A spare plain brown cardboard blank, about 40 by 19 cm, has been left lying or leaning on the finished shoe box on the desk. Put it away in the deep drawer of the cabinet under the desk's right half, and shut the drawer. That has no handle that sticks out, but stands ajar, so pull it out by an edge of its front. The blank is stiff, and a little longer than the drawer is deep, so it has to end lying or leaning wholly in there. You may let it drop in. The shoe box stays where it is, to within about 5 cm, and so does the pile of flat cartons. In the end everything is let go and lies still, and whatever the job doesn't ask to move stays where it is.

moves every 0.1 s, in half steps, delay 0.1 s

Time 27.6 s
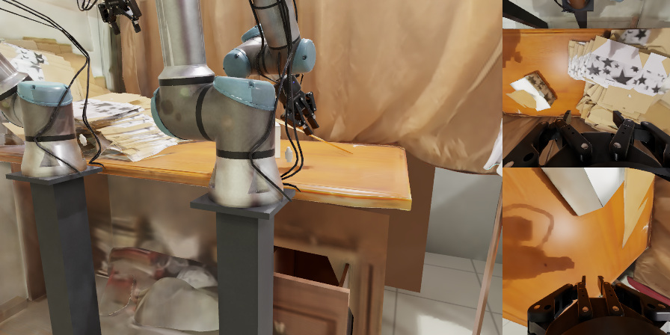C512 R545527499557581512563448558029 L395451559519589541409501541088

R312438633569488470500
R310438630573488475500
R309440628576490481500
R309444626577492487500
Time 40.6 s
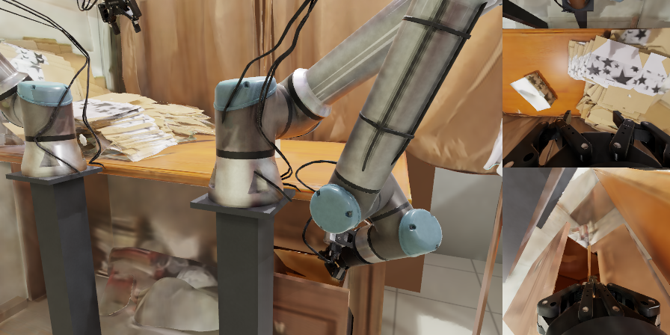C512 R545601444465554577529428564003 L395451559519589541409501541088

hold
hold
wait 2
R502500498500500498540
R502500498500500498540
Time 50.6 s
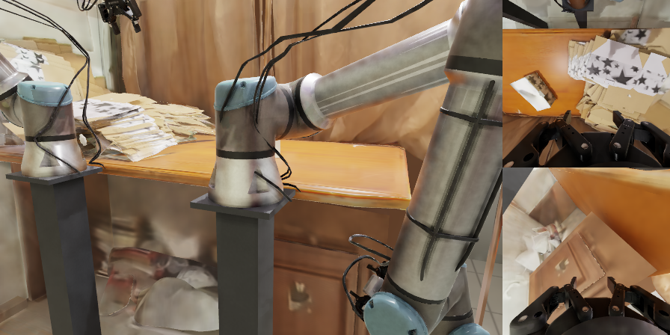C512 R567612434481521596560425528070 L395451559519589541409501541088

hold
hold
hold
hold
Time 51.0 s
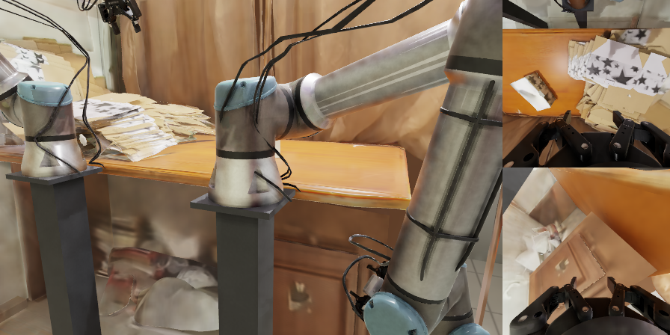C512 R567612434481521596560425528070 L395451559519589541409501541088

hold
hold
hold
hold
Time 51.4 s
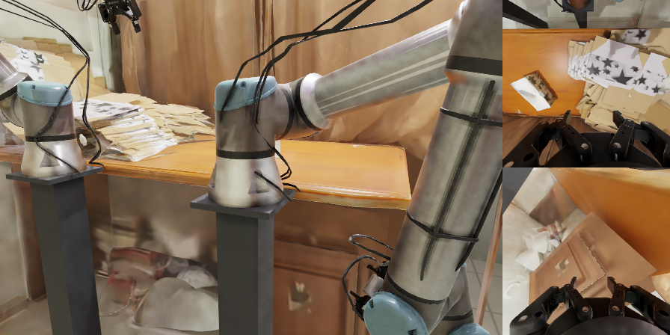C512 R567612434481521596560425528070 L395451559519589541409501541088

done
